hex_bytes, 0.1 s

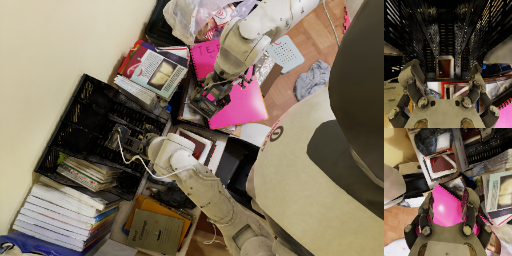R 41 756 194, -35 83 -44, -78 0 62, 69. L -178 827 93, -55 80 25, 40 -2 92, 106. Camera 987, 0 99 16, 100 0 0

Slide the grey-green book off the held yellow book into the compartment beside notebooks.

800800800800800800C5A7F57F77B87EA8197F2124
